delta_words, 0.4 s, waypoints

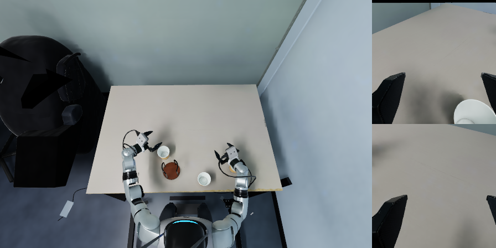R 198 928 321, -45 33 83, 87 -5 49, 82. L -170 870 362, 72 28 63, 66 2 -75, 82. Camera 1053, -1 89 46, 100 1 0

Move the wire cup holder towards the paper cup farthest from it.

L right 10 down 24 near 112 tipnear 12 cw 18 tipleft 20
